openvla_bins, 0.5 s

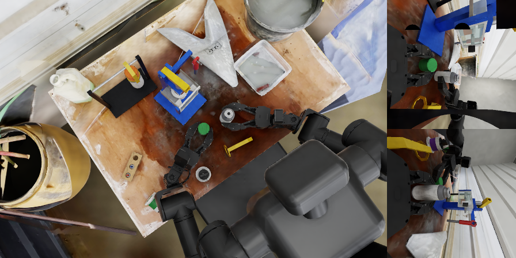R 119 -49 1179, -99 -4 13, 6 -99 12, 50. L 42 -5 1187, 45 -78 43, 88 48 -6, 46. Camera 1210, 0 -12 -99

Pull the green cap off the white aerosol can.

128 128 128 127 127 126 177 128 129 135 128 128 128 178
